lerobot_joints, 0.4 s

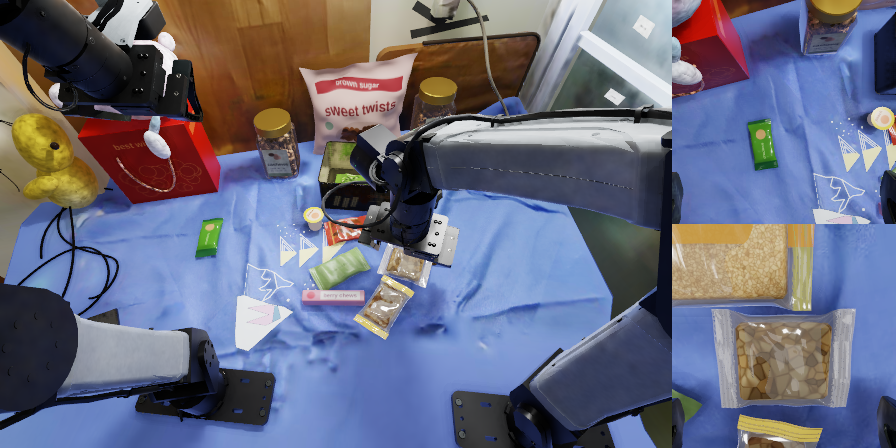R joints 40 92 60 -54 8 55, 235 -65 60, 14 -6 -99, -27 -96 2, 96. L joints 13 75 96 -81 6 12, 275 278 301, 50 1 -86, 0 -100 -1, 98. Camera -76 -2 542, 60 10 -79, 10 -99 -5
{"right_j1.pos": 40.1, "right_j2.pos": 92.0, "right_j3.pos": 60.4, "right_j4.pos": -54.3, "right_j5.pos": 8.3, "right_j6.pos": 55.4, "right_grip.pos": 98, "left_j1.pos": 13.3, "left_j2.pos": 74.9, "left_j3.pos": 95.6, "left_j4.pos": -81.1, "left_j5.pos": 5.9, "left_j6.pos": 12.0, "left_grip.pos": 100}

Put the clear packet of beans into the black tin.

{"right_j1.pos": 40.1, "right_j2.pos": 90.9, "right_j3.pos": 57.3, "right_j4.pos": -50.5, "right_j5.pos": 10.1, "right_j6.pos": 55.8, "right_grip.pos": 98, "left_j1.pos": 13.3, "left_j2.pos": 74.9, "left_j3.pos": 95.6, "left_j4.pos": -81.1, "left_j5.pos": 5.9, "left_j6.pos": 12.0, "left_grip.pos": 100}
